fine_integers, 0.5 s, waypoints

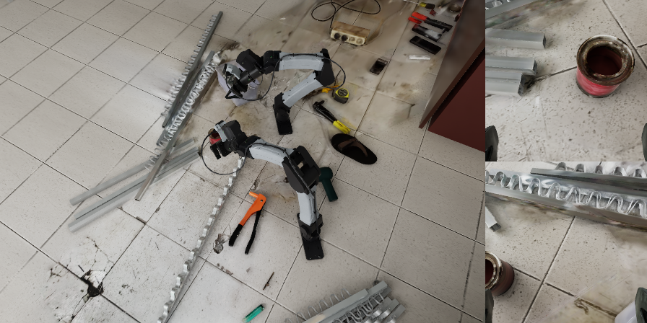R 264 -348 209, 72 -12 -68, -20 -98 -4, 97. L 326 -100 137, 43 -61 -67, -82 -58 -1, 98. Camera 325 724 1282, -6 -53 -85, -99 11 0
26397,-34792,20860,28260,-3050,12330,9719,32562,-9967,13662,22827,-11879,10226,9782

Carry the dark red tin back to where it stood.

20297,-42910,26576,27450,-7082,10160,9820,32457,-18735,11197,22403,-12057,10204,9820
